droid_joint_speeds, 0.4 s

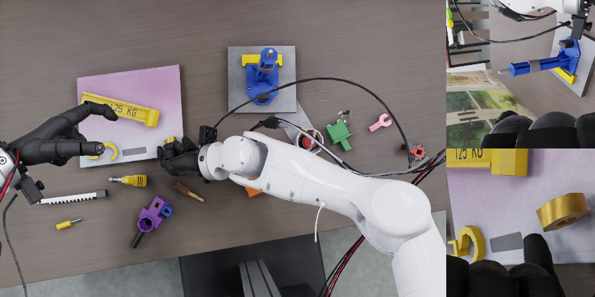R joints -33 -84 -8 -58 -118 -11 -23, 469 162 51, 48 10 -87, 22 -98 1, 44, tips 1 -113 200, 6 -174 196, -3 -123 118, 10 -123 107, 23 -120 99. L joints 34 -16 -35 -87 -51 11 -54, 450 239 387, -28 -96 -6, 66 -15 -74, 74, tips -50 97 200, -42 187 201, -27 122 116, -12 121 111, 6 120 104. Camera 347 50 1167, 8 -1 -100, -16 -99 0

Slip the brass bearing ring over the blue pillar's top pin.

[-0.01, -0.10, -0.01, 0.22, -0.01, 0.07, -0.10, 0.63, 0.007, -0.007, -0.003, 0.005, 0.008, -0.003, 0.000, 0.000, 0.000, 0.000, 0.000, 0.000, 0.000, 0.000, 0.000, 0.00, 0.00, 0.00, 0.00, 0.00, 0.00, 0.00, 0.18, 0.000, 0.000, 0.000, 0.000, 0.000, 0.000, 0.000, 0.000, 0.000, 0.000, 0.000, 0.000, 0.000, 0.000, 0.000]
